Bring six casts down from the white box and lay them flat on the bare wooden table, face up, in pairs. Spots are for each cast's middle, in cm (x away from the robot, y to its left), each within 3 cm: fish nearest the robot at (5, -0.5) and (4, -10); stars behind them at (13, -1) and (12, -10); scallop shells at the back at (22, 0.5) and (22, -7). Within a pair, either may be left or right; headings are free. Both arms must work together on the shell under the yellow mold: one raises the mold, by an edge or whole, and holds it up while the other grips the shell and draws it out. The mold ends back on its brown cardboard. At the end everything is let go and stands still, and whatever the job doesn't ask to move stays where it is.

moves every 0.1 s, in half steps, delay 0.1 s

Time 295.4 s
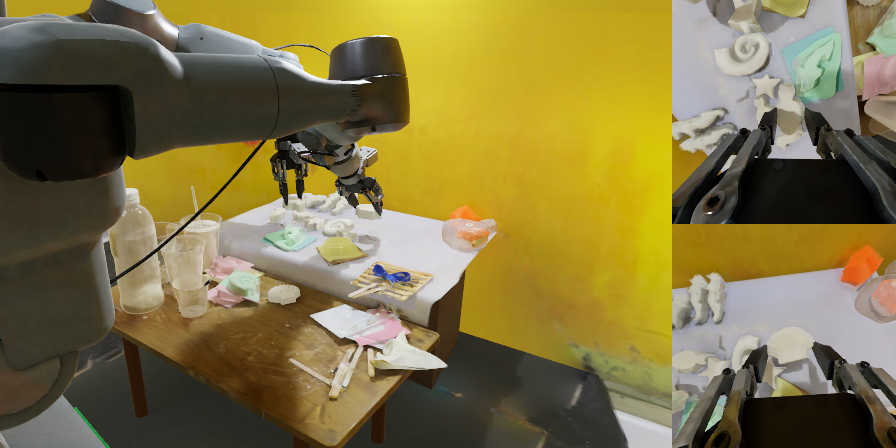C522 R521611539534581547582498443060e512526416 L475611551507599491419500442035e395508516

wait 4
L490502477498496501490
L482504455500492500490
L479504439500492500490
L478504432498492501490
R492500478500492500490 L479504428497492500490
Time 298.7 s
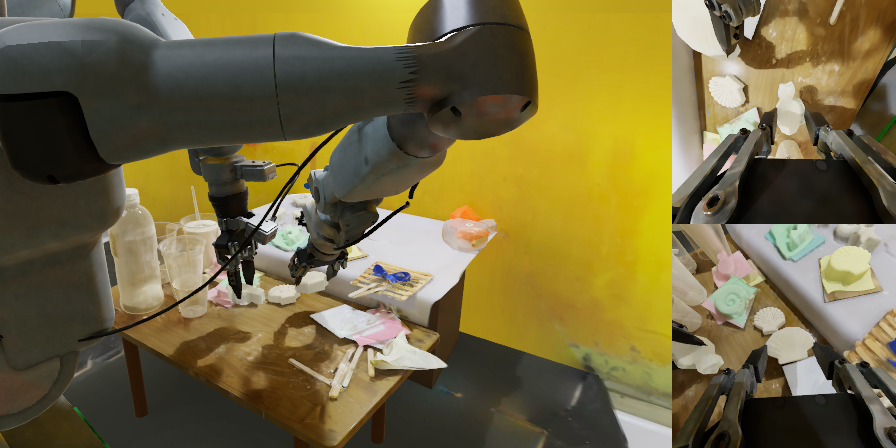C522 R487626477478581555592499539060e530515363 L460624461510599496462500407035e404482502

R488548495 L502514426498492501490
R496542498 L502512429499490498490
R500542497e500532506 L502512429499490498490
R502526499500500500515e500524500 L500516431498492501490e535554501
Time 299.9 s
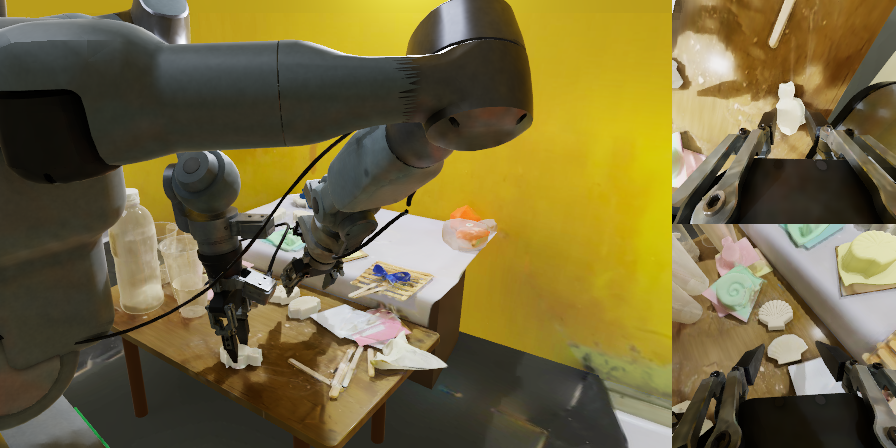C522 R485627476476582553591499543073e530517365 L461637434511599497475500403040e421508501

R514442517 Le485534519
R514448517 L498500494
R509468513 L500474497
R507488508 L500448500
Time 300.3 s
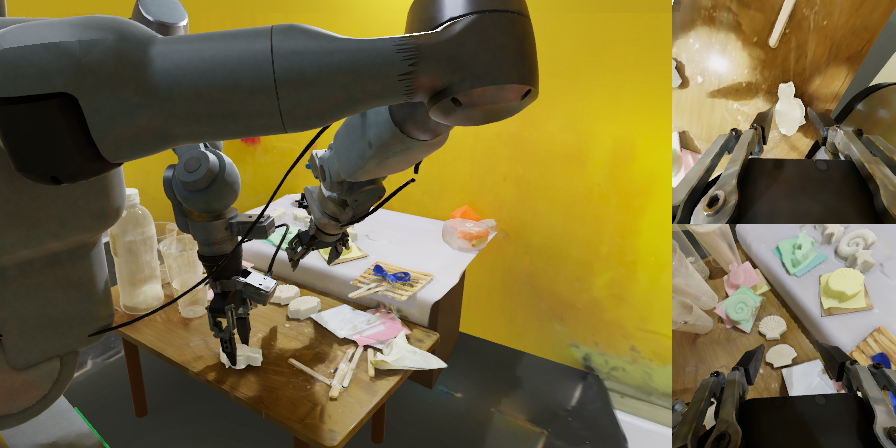C522 R488617479476581553590499543073e529512363 L461637434511599497476500403048e419512503

L506436510e469478519
L507442518e466484522
L508452515
Re498480510 L506460513
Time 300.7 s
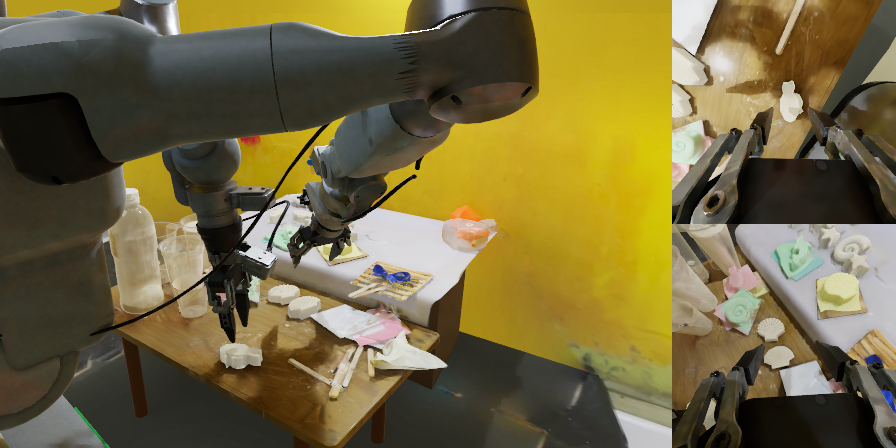C522 R488616480476581553590499543073e529511363 L462625435510599497476499403048e415505505

Re496476511 L505472512
L504478510
L504482510
L504482510
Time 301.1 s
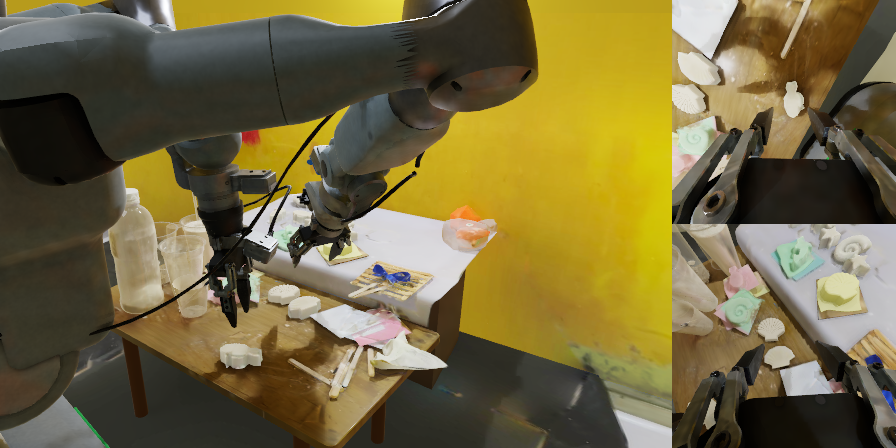C522 R488616480476581553590499543073e529509364 L462620437510599497476500403048e412501505

L504484510e492480499
L504484510e492476497
Re498482510 L503486513
Re496482511 L501488510
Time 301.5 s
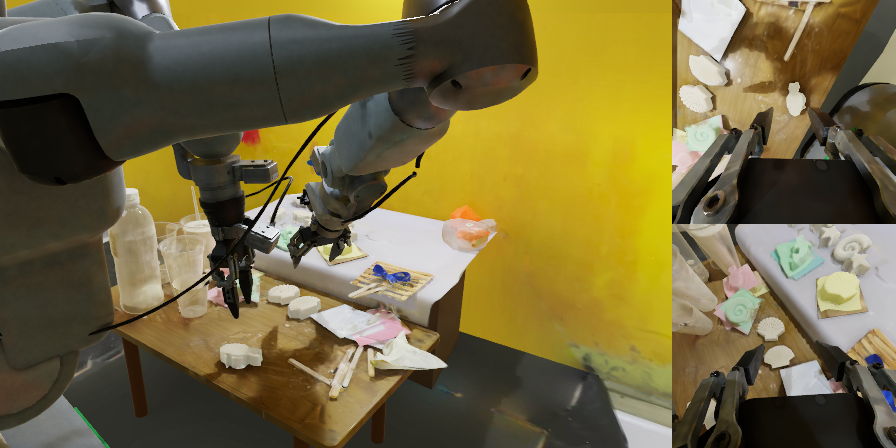C522 R488616480476581553590499543073e529509365 L463617438511599497476500403048e411496505

L501492507
L501496504
hold
hold
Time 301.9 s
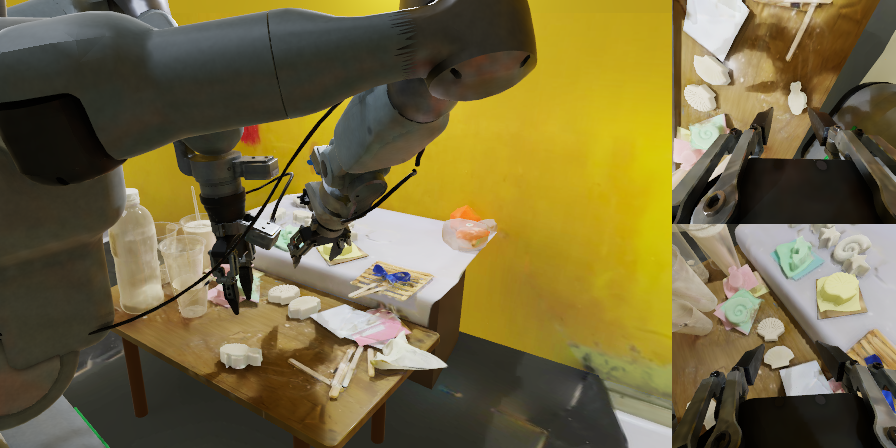C522 R488616480476581553590499543073e529507365 L463616439511599497476500403048e410495505

hold
hold
hold
hold
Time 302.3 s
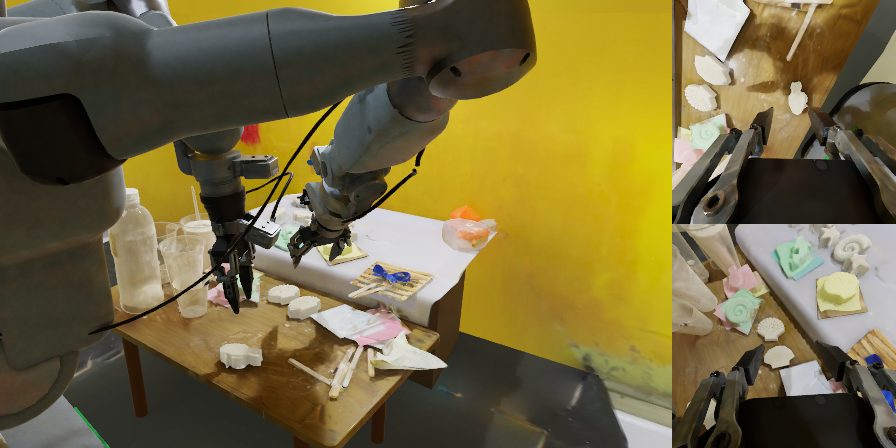C522 R488616480476581553590499543073e529507366 L463616439511599497476500403048e410496505

hold
R508498522500500500473 L503498521500502500505
R517496544497500500473 L505498546500504500505
R524492558497500500481 L510498563500504500500
R527492564499500498494 L508498567e472446492
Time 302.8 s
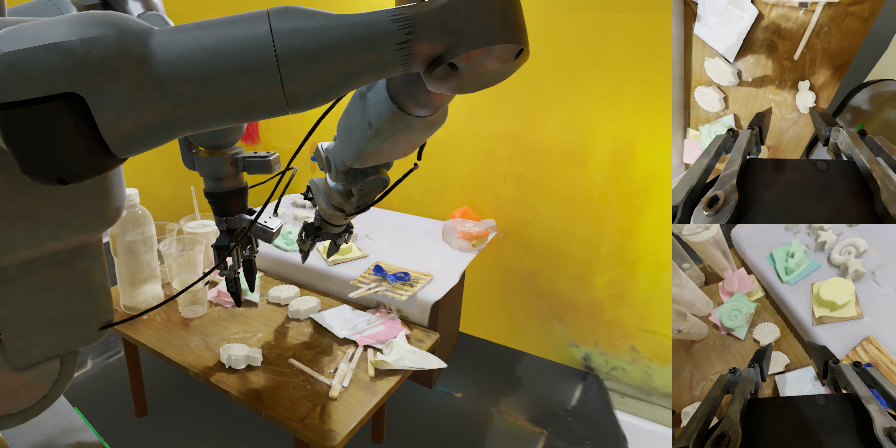C522 R490615486476582552590499543050e528506371 L464615445511599497473500404052e406495507

R530494564497500497500 L511496573500502500500e483418475
R527494564496498498500 L513494582503504500500
R528494566 L510496579503504500500
R531496566497500500500 L510494576503504500500e487452479
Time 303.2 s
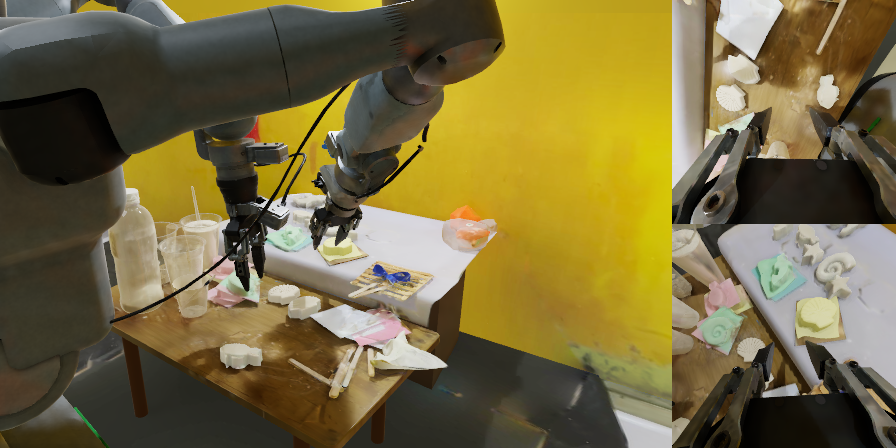C522 R495614499476583550590499544046e526506383 L465615458510599495469499405052e401485505

R531498563 L509494577e490456479
R531496566496500498500 L513494579503504500500
R532498565 L512496577
R531498566497500497500 L513494576502502499500e489482494
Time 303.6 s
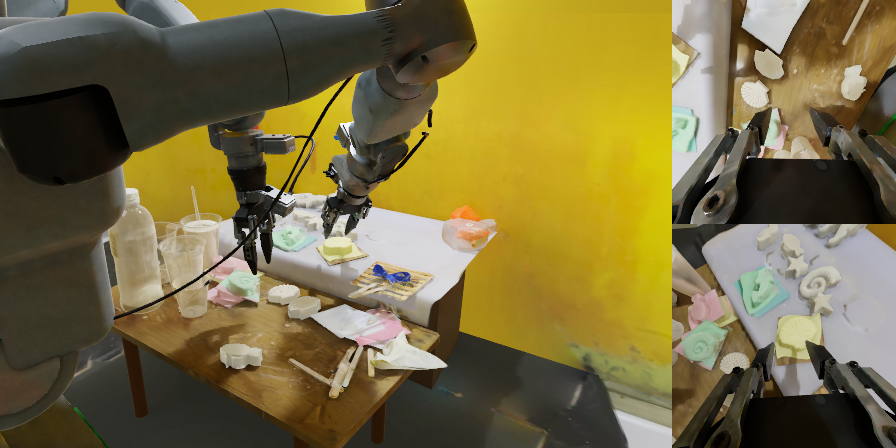C522 R500613511476585548589500545046e522507395 L467614472509599496465499406052e398479503

R532502565 L512494575502504499500e495478488
R531502566496500498500 L510494576502504499500
R532504557 L510494576502504499500
R532504552 L512494575e508486485
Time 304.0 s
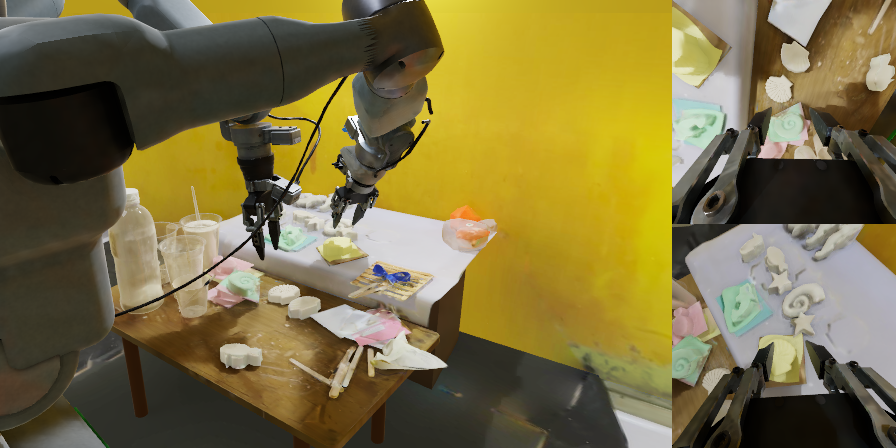C522 R505613525477586545589500546046e517510408 L469613487510599495461500408052e397477502

R521506527 L512496575500502500500e520482477
R509504508 L510496581504506502500
R503504497 L512496580
R499504496 L513496573502504499500
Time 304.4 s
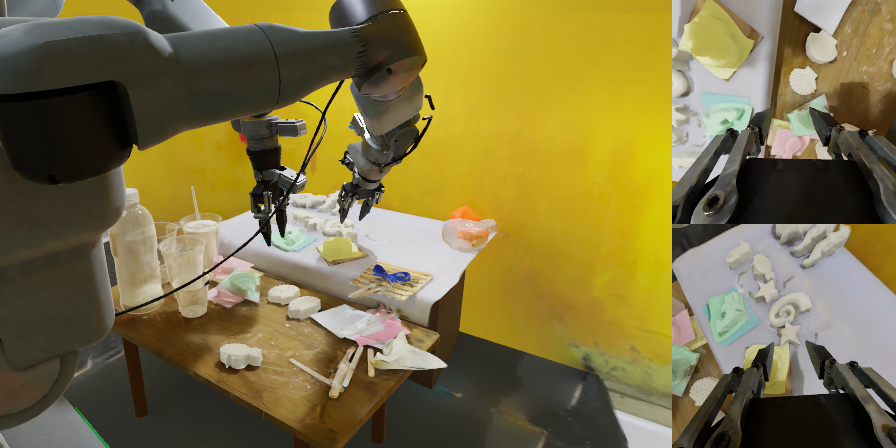C522 R508613530478586546589499545046e514512413 L470613501509599495458500409052e398475501

R499504496 L511498573
R499504498 L510498576500504500500e514510501
L510500576e517514501
L512498577503504500500
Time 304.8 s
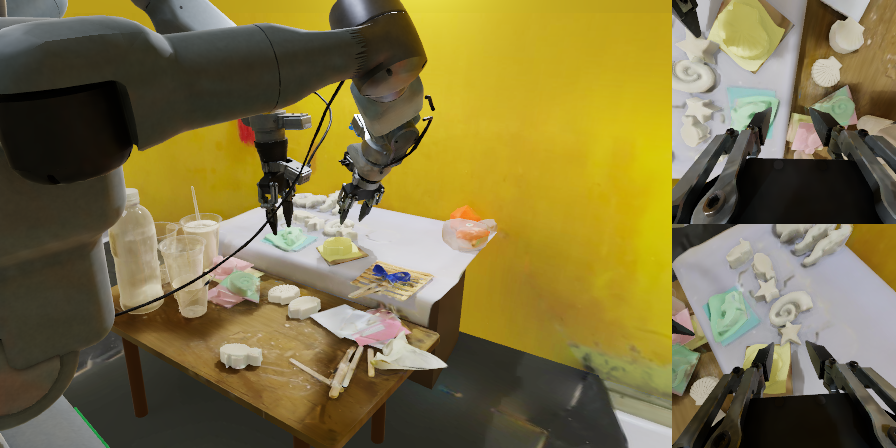C522 R508613530478586545589499545046e514513413 L472612515509599494454499411052e400478502

L512498575502506499500
L511500573
L509500574503504500500
L509500574501506502500e504542520
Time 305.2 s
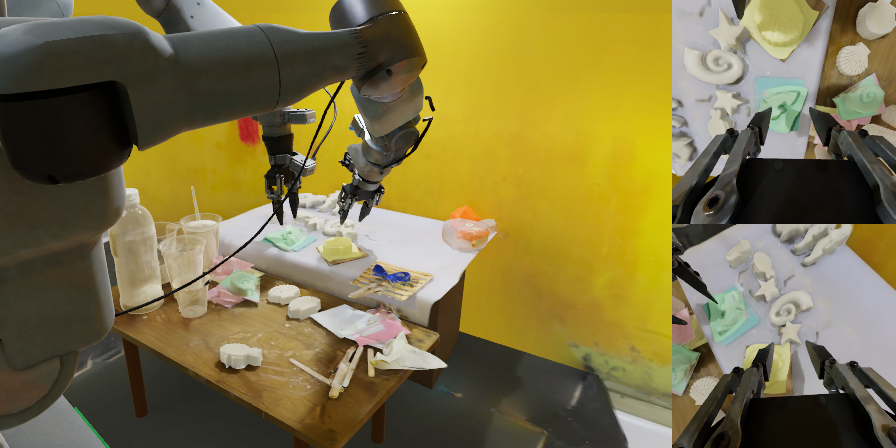C522 R508614530478586545589499545046e514513413 L474612529509599494451500413052e402483503

L513498573e501548523
L516500573500502497500
Re494492505 L516498573500504497500
Re494492505 L512498572502504499500
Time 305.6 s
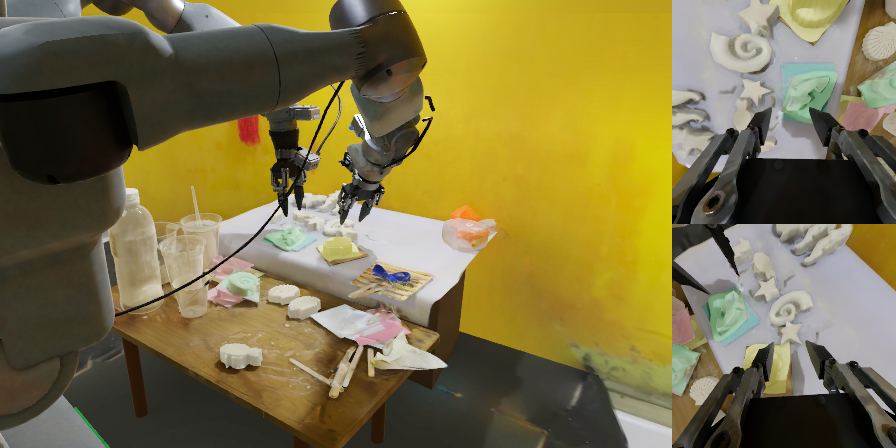C522 R508614530477586545589500545046e513513413 L476613543508599494447499415052e404491507

R503496500 L508498549
R501496502 L507498542503502500500e502534511
L507500539e503542513
L512500538497502497500
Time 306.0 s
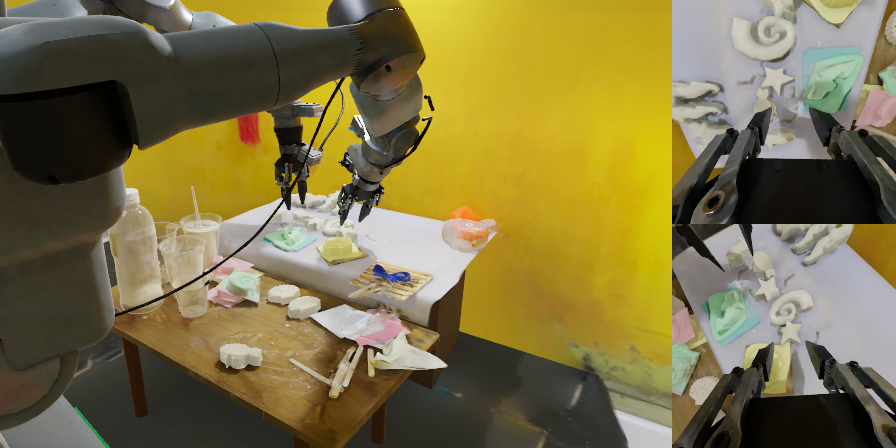C522 R508614530478586545589499545046e513512414 L477613553508600495445500417052e406498508

L508498530
L507496526
L506498519
L504498517503502500500
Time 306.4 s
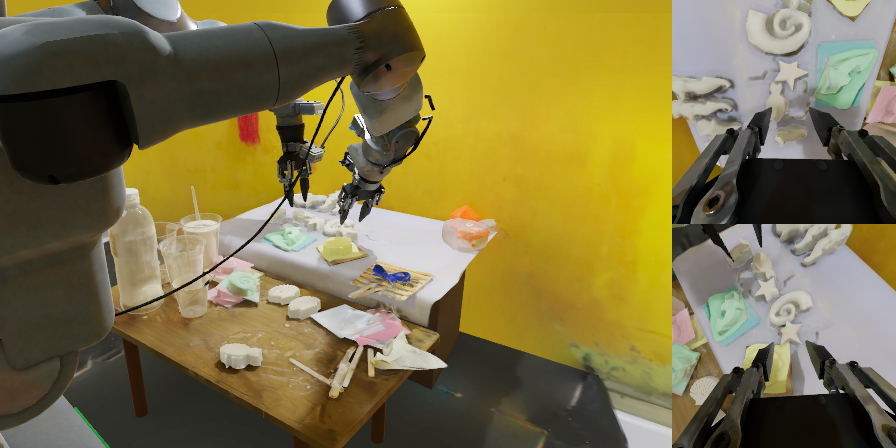C522 R508613530478586545589499545046e513512414 L478613558509599494444499417052e408504509

L504500517
L505498514e504524502
L502500517e503526503
L505498512499502498500
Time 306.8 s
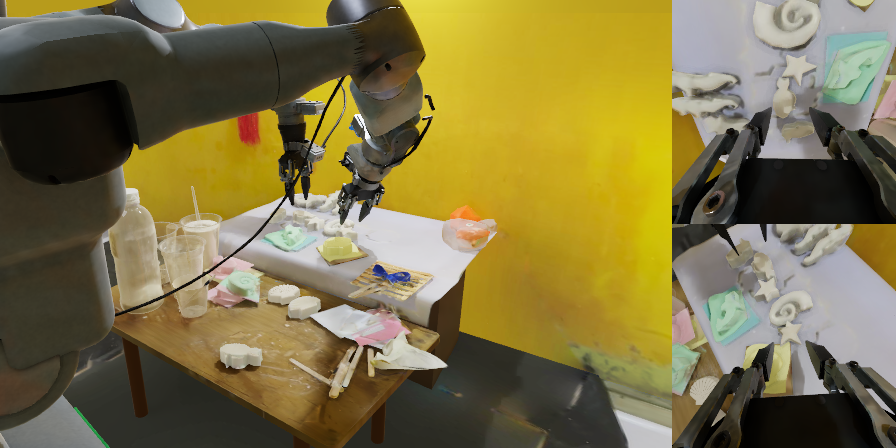C522 R508614530477586545589499545046e513512414 L478613562508600495443500418052e409507509

L502498509
L504498502
hold
hold
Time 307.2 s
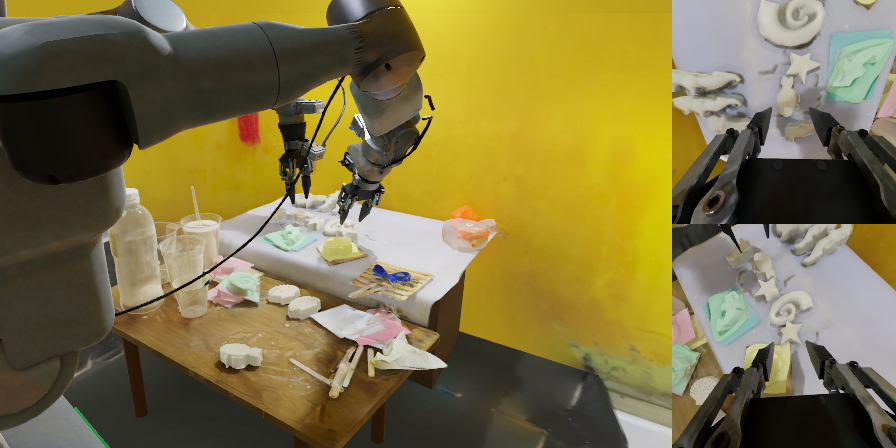C522 R508614530477586545589499545046e513512414 L478613563508600495443500418052e409510509

hold
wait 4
R497514505 L506512500499488498500
R495526512499502498500 L510526499499478498500
R492538515 L510538496500486500500
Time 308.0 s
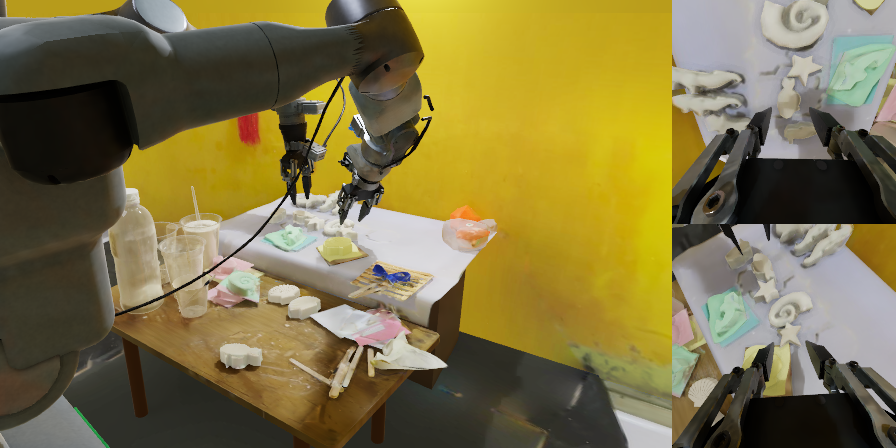C522 R508615531478586546589499545046e512512415 L479614563509599495447500415052e410511509

R495540515 L509542495
R498538515497504500500 L506540498
R498536513 L503538500
R498522507498502501460 L503522500499500498460
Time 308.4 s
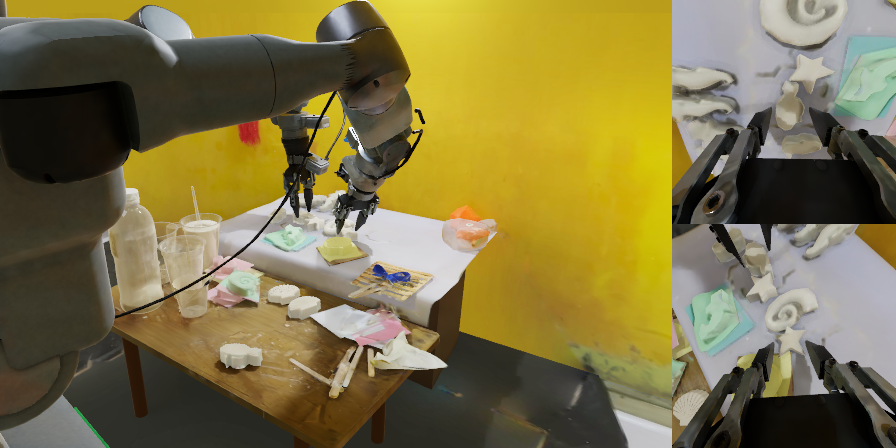C522 R506622534479587545590499544046e509517419 L480622563509599495450500413052e411516509

R503510500500502500460 L503506500499500498460e495514504
R504502499500500500466 L503498503500500500460
R502502499500500500479e506510495 L503498500499498498464
R502486499500500500479e508502491 L501484502500498500464
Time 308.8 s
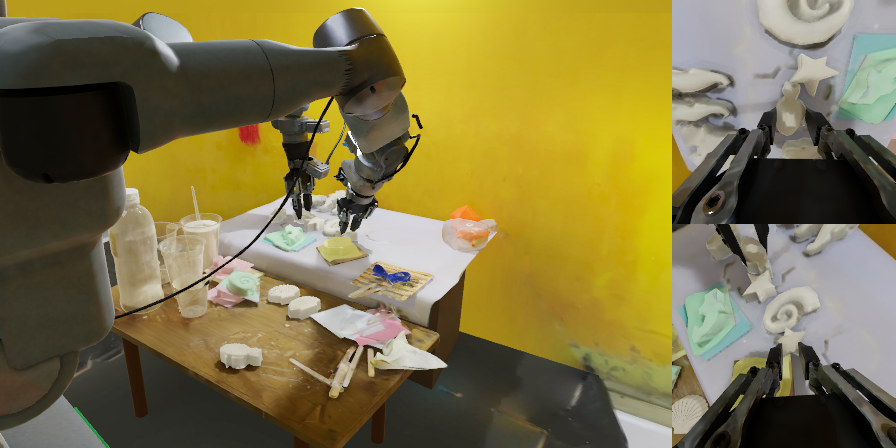C522 R506623535479587545590499544021e509519420 L481624562509599494450500413036e412519509

R497472500500500503479 L500468500500500500464
R500450500 L501448504
R503436500 L500438506
R501444502 L498446504e480468507
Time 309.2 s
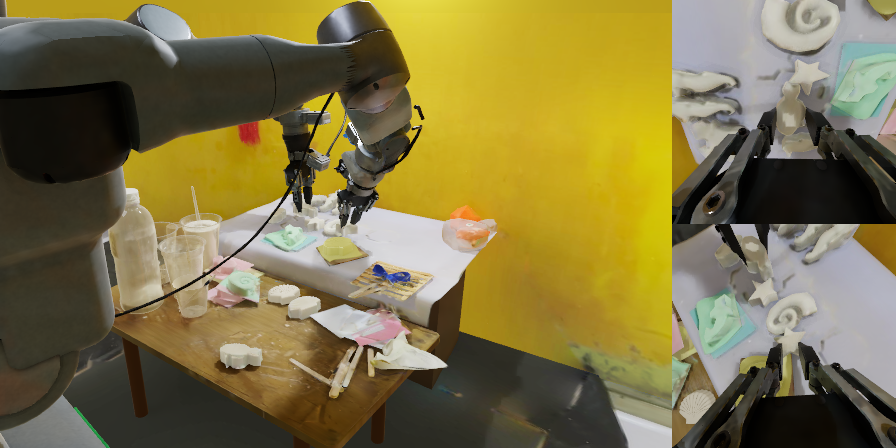C522 R506617534479587544590500544021e510517419 L481617562509599494450499413036e411515509

R498458501 L498458504e481476509
R497480500 L503478497
R500492500 L503490500
hold
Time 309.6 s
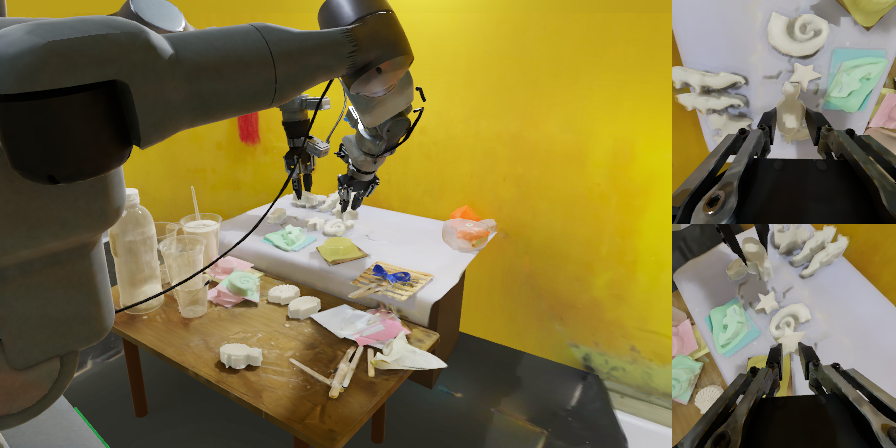C522 R506610535479587545590499544021e510512417 L481611562509599494450500413036e408511510

hold
L496498477
L492500454
L489500433499504498490
L490502424499506498490
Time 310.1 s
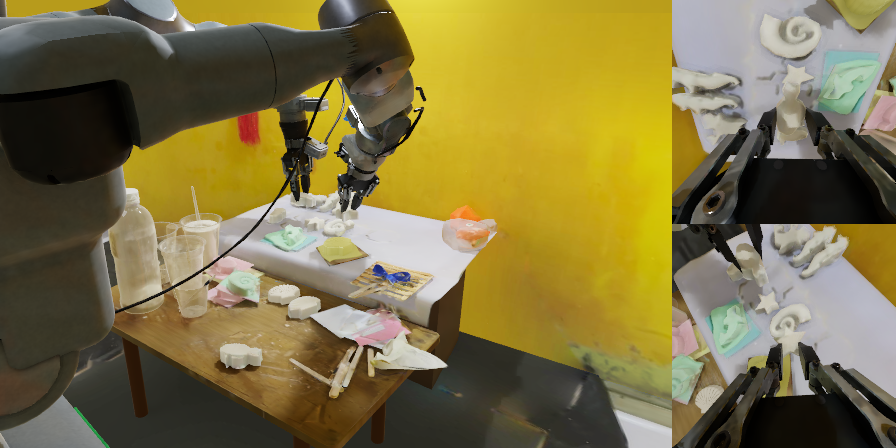C522 R506610535479587545590499544021e510512417 L480611558509599495451501413036e404506511

L487502421
L488502420498506501490
L487502424498506501490
L488502425
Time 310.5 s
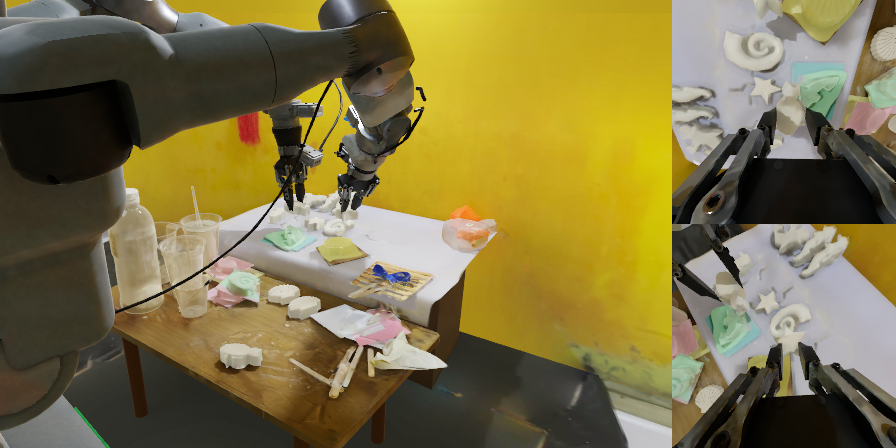C522 R506610535479587545590500544021e510512417 L477612543509599495448500414036e396498513

L488500428499504498490
L488500425
L489500427500504500490
L490502424
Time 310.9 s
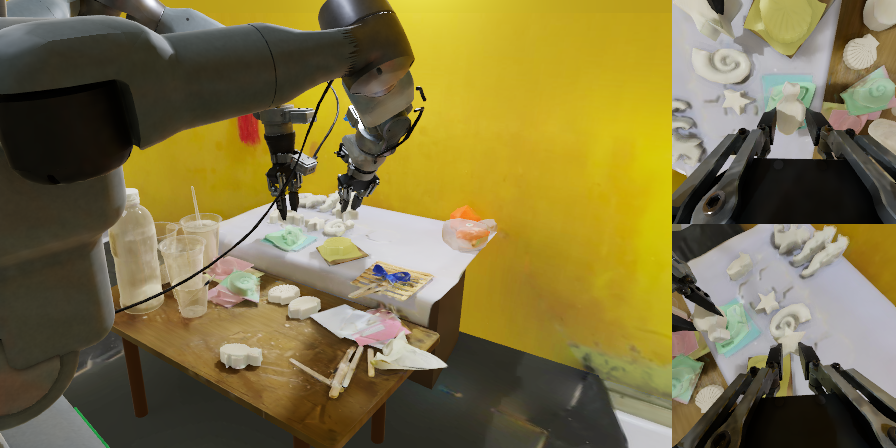C522 R506610535479587545590500544021e510512417 L474613529509599495447500415036e391494513

L489500427500506500490e499468487
L488500428e504462483
L485500434
L484504429500504500490
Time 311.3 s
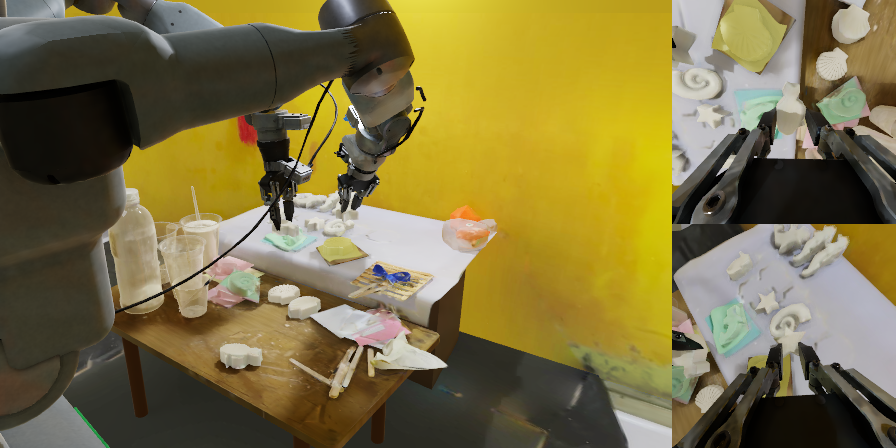C522 R506610535479587545590500544021e510512417 L472613515509599495445500416036e390489511

L487502427497506500490
L488500428e513468481
L489500430500504500490e520460474
L486500435503506500490
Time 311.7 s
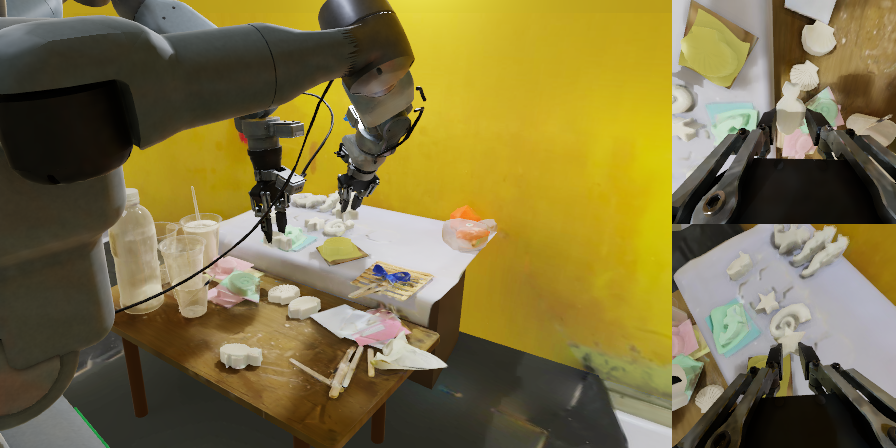C522 R506610535479587545590500544021e510512417 L470614500509599493444499417036e390485510

L483502432
L487502427500504500490e517478480
L488502428500506500490e524470473
L483504435503506500490
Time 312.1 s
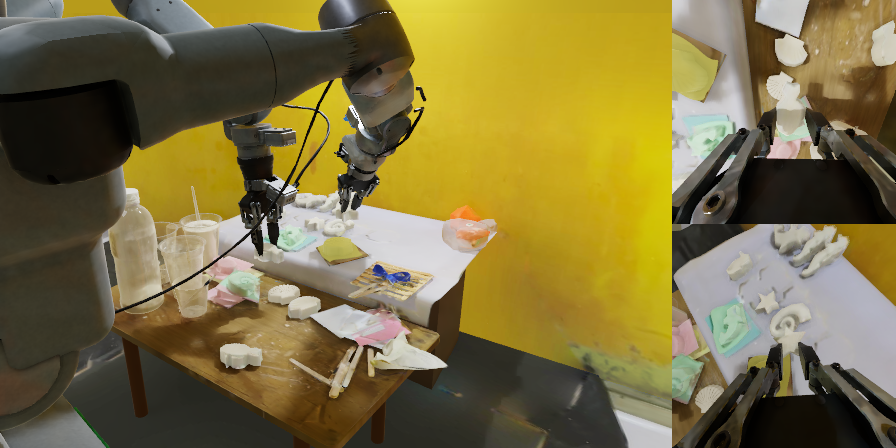C522 R506610535479587545590500544021e510512417 L467615486509599493442500418036e393481507

L479508436501506502490
L478508429498506501490e524480476
L478512429e530476471
L471514440503506500490
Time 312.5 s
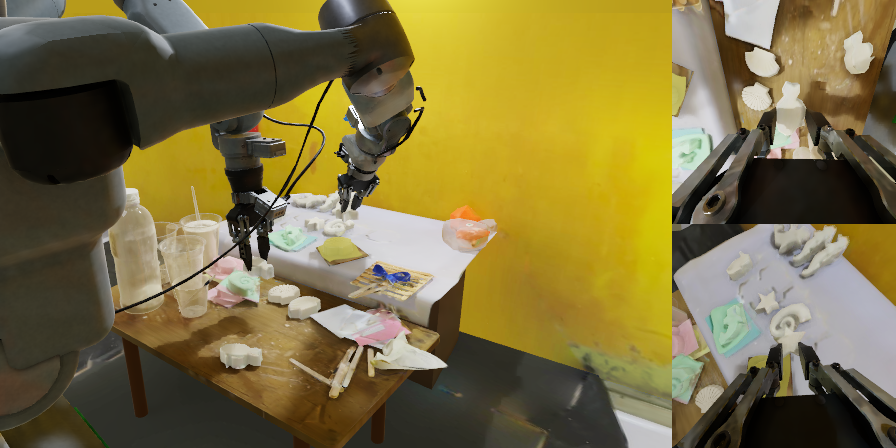C522 R506610535479587545590500544021e510512417 L463616473509599493440499420036e398478503

L466518442
L463522439
L455530446498504501490e525496483
L452534451498506501490e527498485
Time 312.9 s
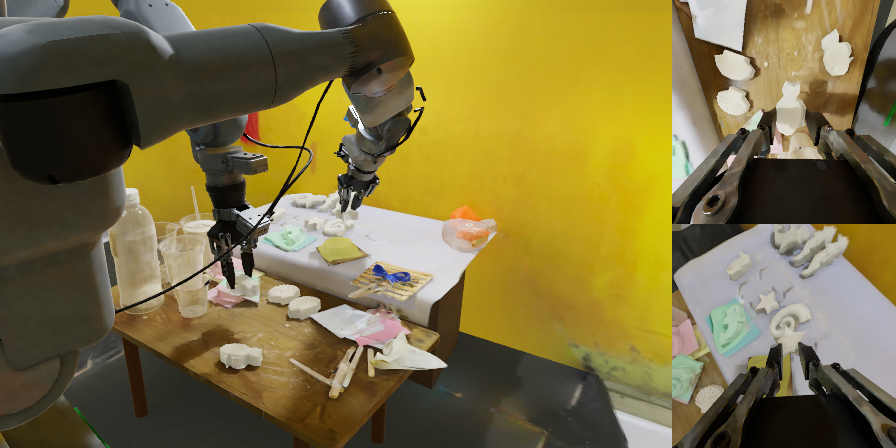C522 R506610535479587545590500544021e510512417 L457621461509599494439500421036e401478501

L450536467
L450540464498504501490
L461544470
L476544481
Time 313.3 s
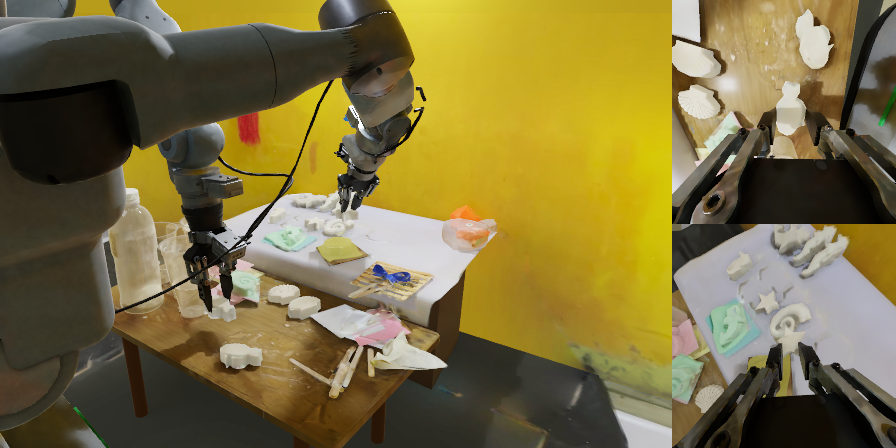C522 R506610535479587545590500544021e510512417 L448628454509599493437500423036e406480500

L491540492
L496540495
L502524499502502499515e503534516
L502508499500502500515e495522515
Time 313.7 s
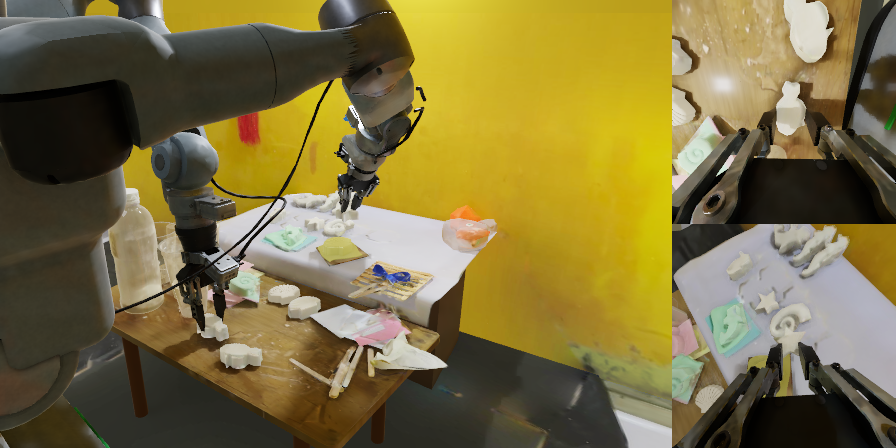C522 R506610535479587545590500544021e510512417 L446636453508599493436500423037e410486501

L505498496499500498513
L504500499
L503474500
L502448499
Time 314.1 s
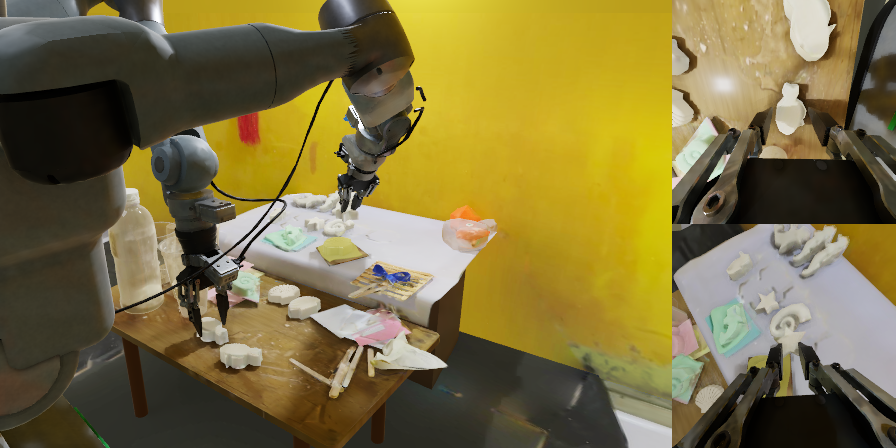C522 R506610535479587545590500544021e510512417 L445636453508599493436500423050e408487502

L512422511
L517408520
L524420524
L523438523e472438468
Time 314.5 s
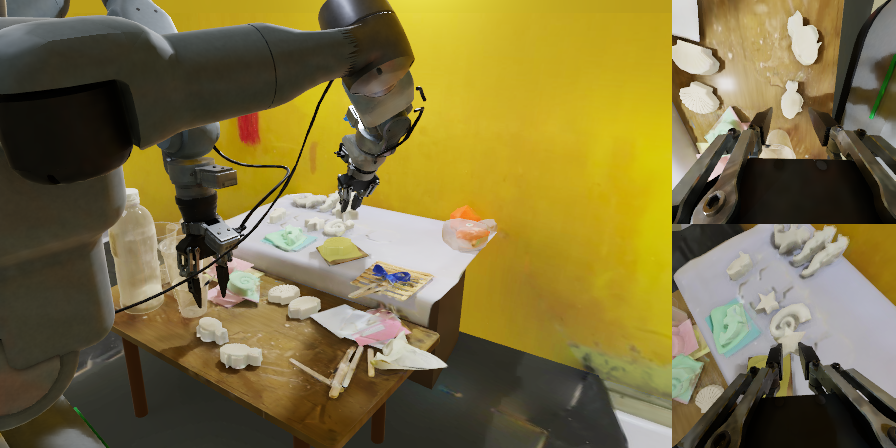C522 R506610535479587545590500544021e510512417 L447621455507599493436499423050e400477501

L513468515e492460473
L509488513
hold
hold
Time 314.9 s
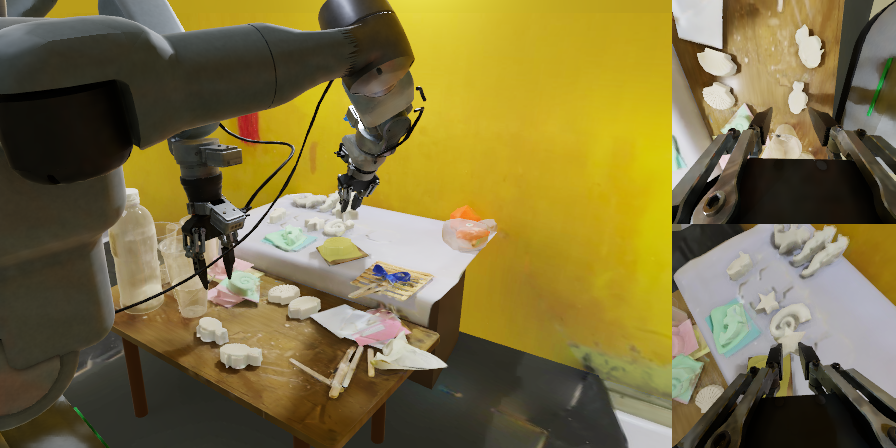C522 R506610535479587545590500544021e511512417 L449615457508599493436500423050e397470497

hold
R492500478 L508498522
R483500456 L517498544500504500500
R474496440 L528496563
R467494438 L531494569502502499500e499488490
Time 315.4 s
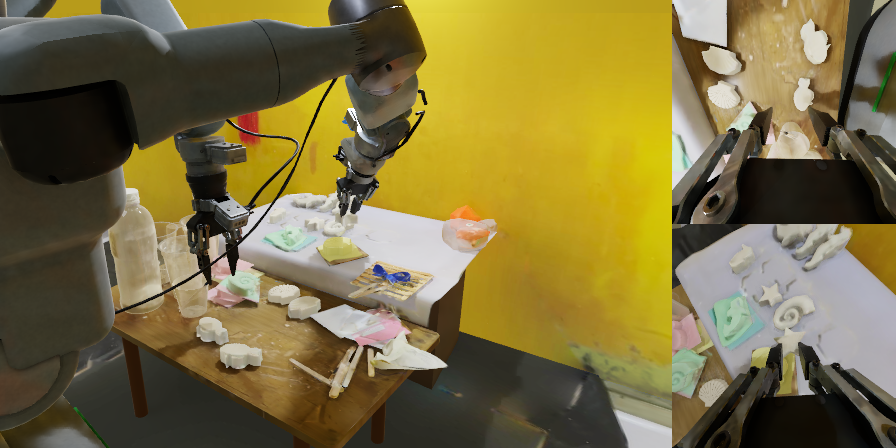C522 R505611529479587545590499543021e514510412 L451615462508599492434499425050e396470498

R465498435 L532494570502504499500e502488487
R465498435 L529494573
R466500434e517466453 L531496572502502499500
R468500435e512462455 L531496569502504499500
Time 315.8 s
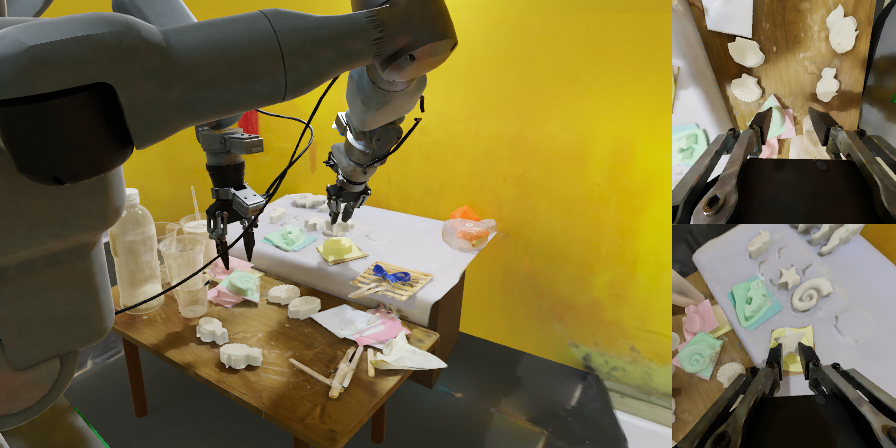C522 R500611516479587545590500543021e520506400 L456614475507599493431500427050e396469497

R472504431 L529496570500504500500
R472508431 L528496569500504500500
R471508433 L529498570
R471510433e507476459 L528498569502502499500e496526522
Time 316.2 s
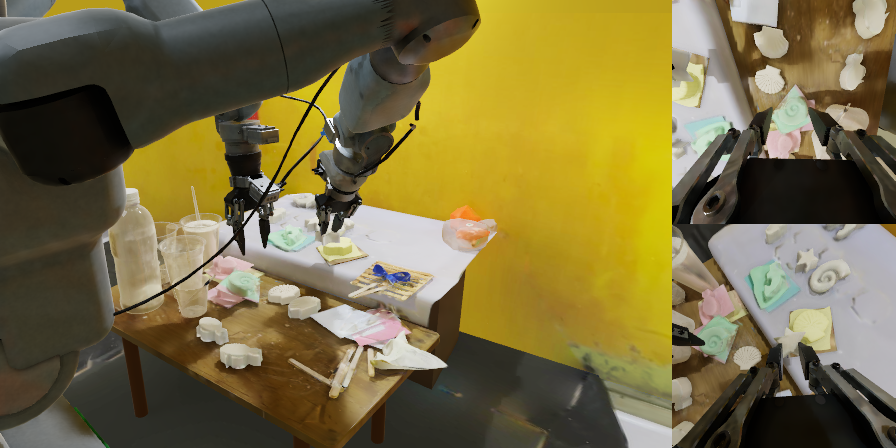C522 R495611502479587545590499543021e523501391 L461613489507599492429500430050e396470498

R472512434e505476464 L529498570502504499500e494532527
R473514433 L531498566499504498500
R475516434 L531498566
R473516436 L528500571502502499500
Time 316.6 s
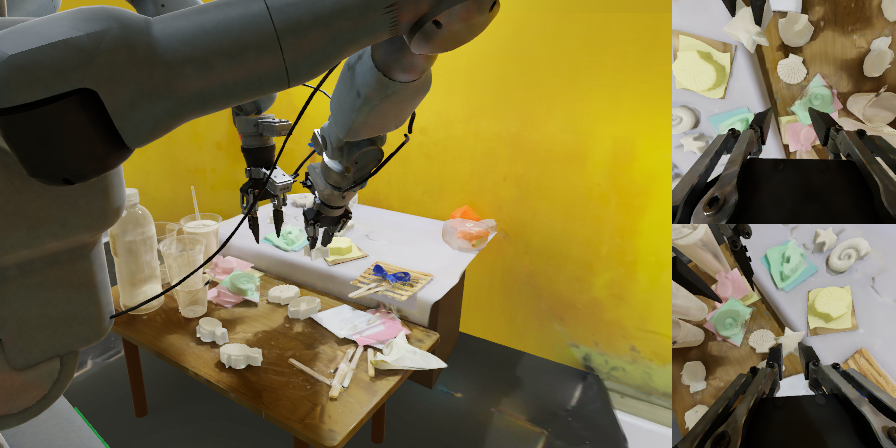C522 R490614491479587545590500543021e524498383 L466612500507599492426500432050e396474501

R473518436 L529500570502504499500e503538524
R473520436 L528500569500504500500e501544528
R473522436 L531500566499502498500
R474522437e504498468 L531500569502504499500
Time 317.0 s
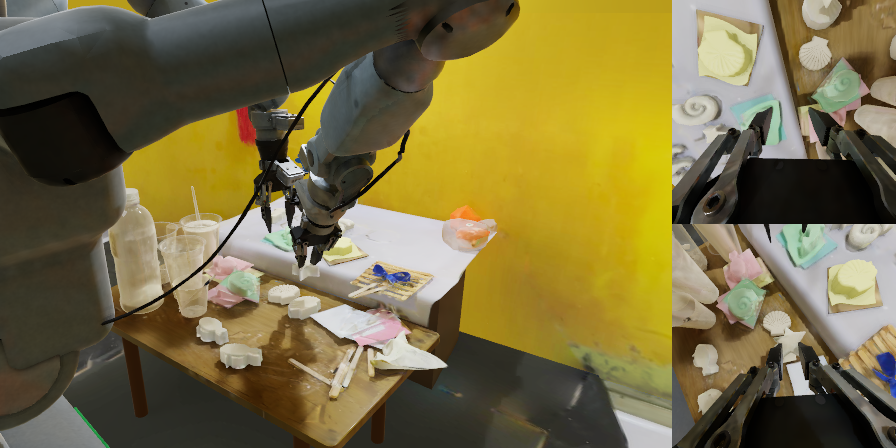C522 R485617478479587545590500544021e526499374 L471612514506599492424499435050e397481505

R474524437e504500468 L529500570
R476524436 L529502570502504499500e511548519
R475524434 L528502571e510556521
R472526434 L531502566499502498500
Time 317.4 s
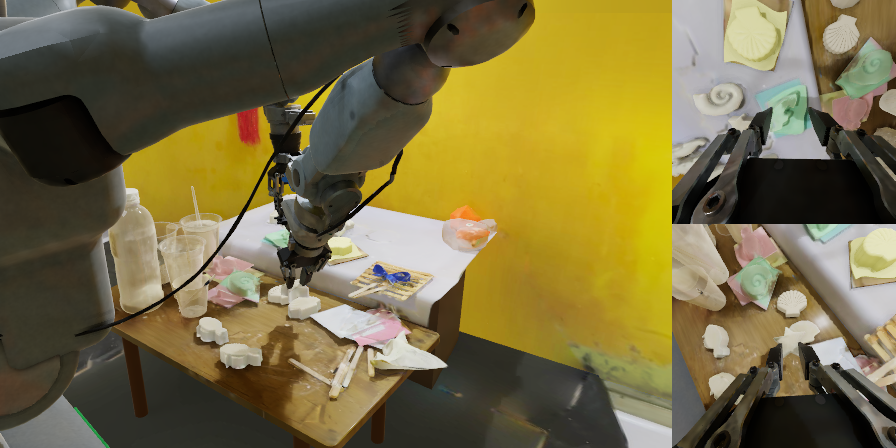C522 R480622464479587545590499544021e527500366 L477612529506600492421500439050e402489507

R473528436 L531500569500504500500
R473530436 L531502572502504499500
R480536453 L528502574502502499500e525564507
R486540469 L526502573502502499500e528574505
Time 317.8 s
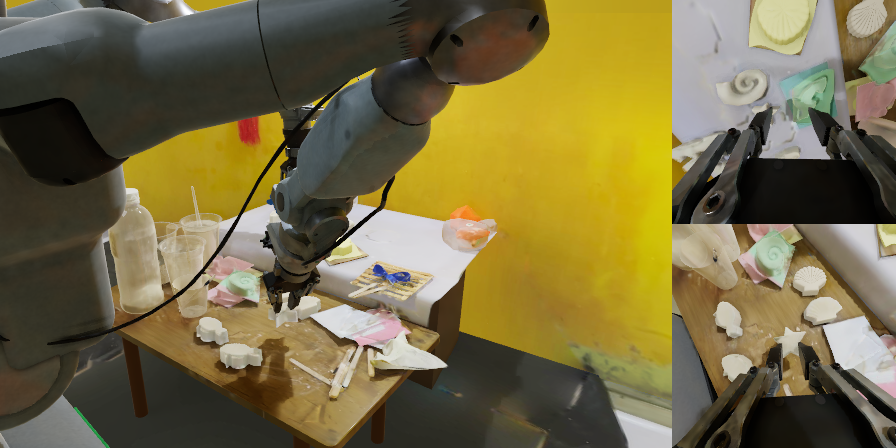C522 R476628452479587545590499544021e528503360 L482612542505599491419499442050e408499507

R495542486e507536502 L531502560500502497500
R500542494e505538506 L526502557
R503524500500502500519 L514502538
R503508503502502499519 L506500519
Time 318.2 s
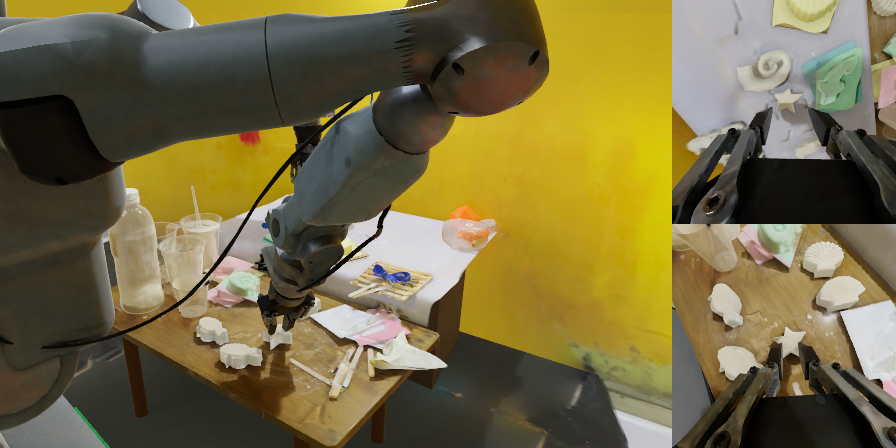C522 R474636449478587544590500544022e529509360 L487612553505600491417499444050e414511507

R501500504502502499516
R500500503500500500505
R501474502
R501448502
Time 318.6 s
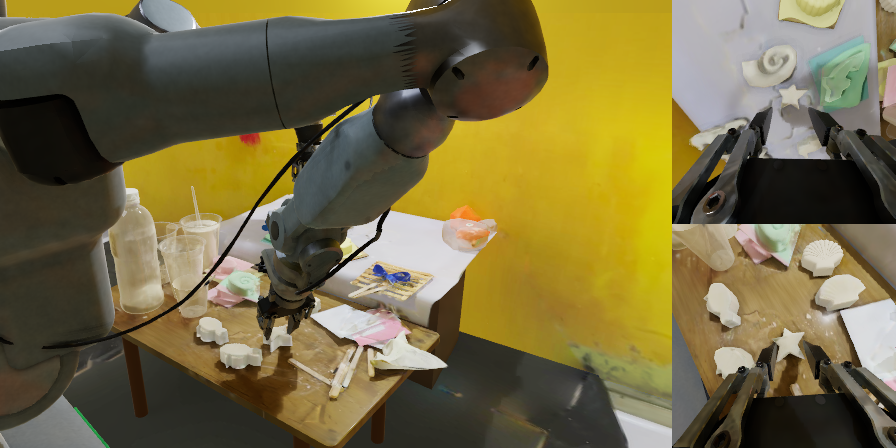C522 R474636449479587544590500543039e529509359 L487612554506600492418500443050e415513506

R507436502
R511442501
R514452498
R511462498
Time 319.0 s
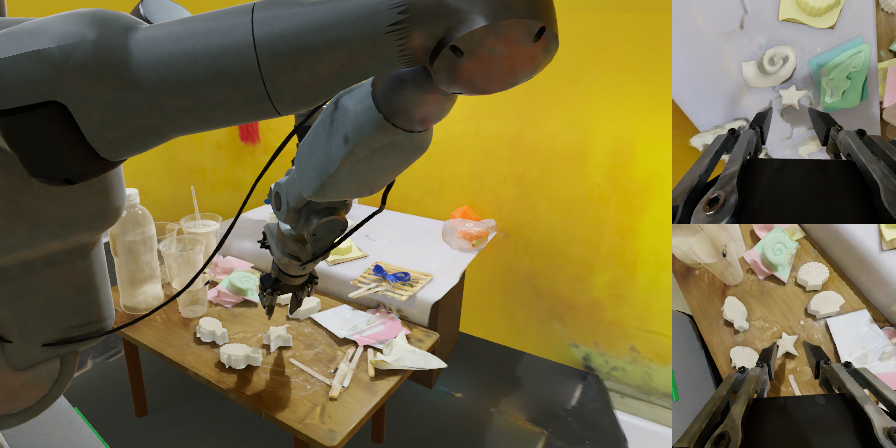C522 R476624449479587545590500544039e527504353 L487612554506599492418500443050e415513506

R507474496
R507480496
R507482496
R509484498
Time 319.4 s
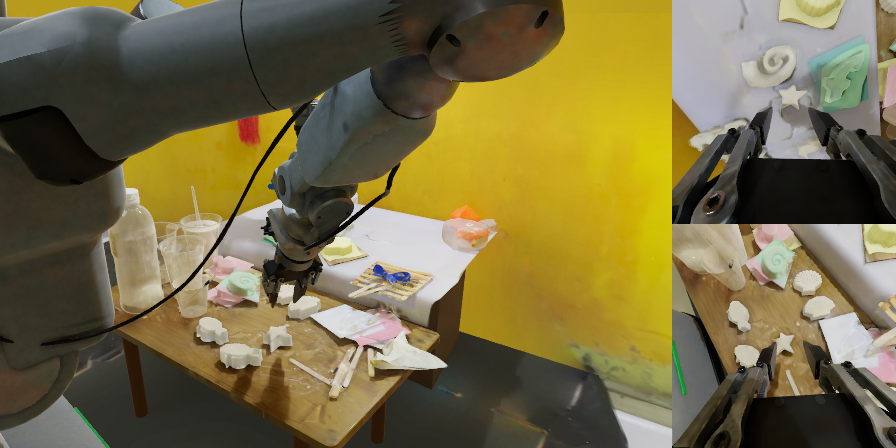C522 R478619448479587545590499544039e526501348 L487612554506599492418500443050e415513506

R509486498e494476500
R507488496e494472502
R507488496
R506488498
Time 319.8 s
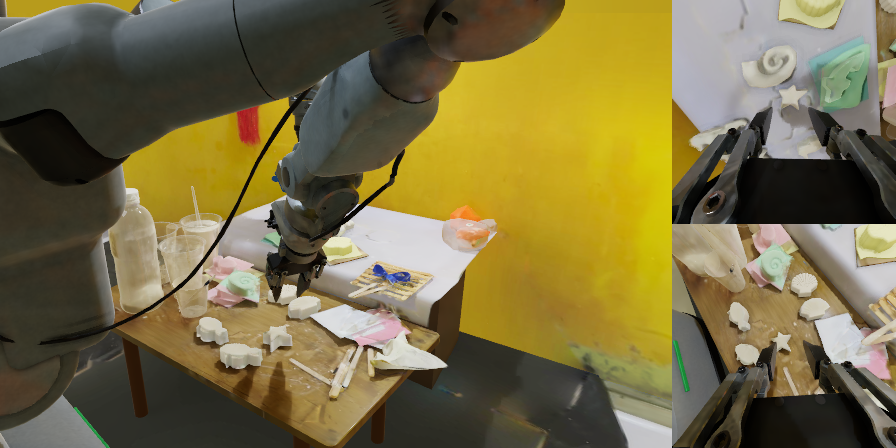C522 R479616448479587545590499543039e525497347 L487612554506599492418500443050e415513506

R504492499
Le494506505
Le494506505
hold
